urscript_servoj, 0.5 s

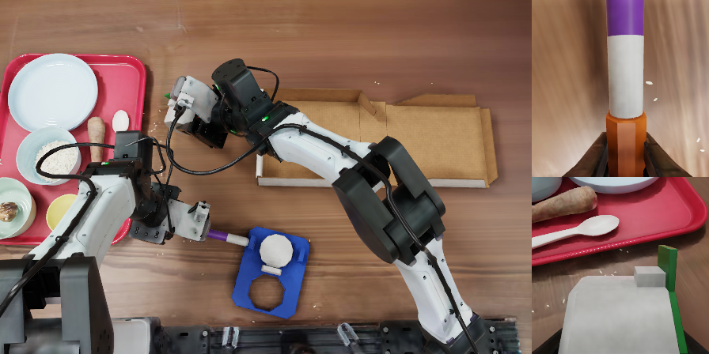R joints 41 133 93 2 -24 -20, 419 191 78, 28 77 -57, 95 -33 2, 49. L joints -1 90 44 -48 11 107, 218 219 39, -6 -20 -98, -96 27 0, 18. Camera 45 44 905, 29 0 -96, -2 -100 -1
servoj([0.7139, 2.3259, 1.6187, 0.0327, -0.4264, -0.3506]) # right
rq_move(122) # right
servoj([-0.0208, 1.5685, 0.7669, -0.8312, 0.1901, 1.8589]) # left
rq_move(206) # left

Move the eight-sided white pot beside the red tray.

servoj([0.7164, 2.3441, 1.6092, 0.0439, -0.4591, -0.3579]) # right
rq_move(141) # right
servoj([-0.0208, 1.5685, 0.7669, -0.8312, 0.1912, 1.8589]) # left
rq_move(255) # left
